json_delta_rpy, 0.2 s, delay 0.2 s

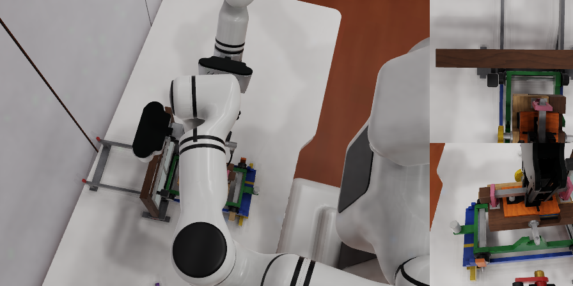R 331 -96 88, -4 54 -84, 100 2 -3, 13. L 322 14 133, 0 0 -100, 8 -100 0, 13. Camera 227 260 949, 11 -36 -93, -96 -29 0

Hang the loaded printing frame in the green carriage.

{"right": {"position": {"x": 0.5, "y": 0.7, "z": 0.7}, "rotation": {"roll": 0.2, "pitch": -0.2, "yaw": 0.3}, "grip": 0.00}, "left": {"position": {"x": 0.1, "y": 0.0, "z": -0.5}, "grip": 0.00}}
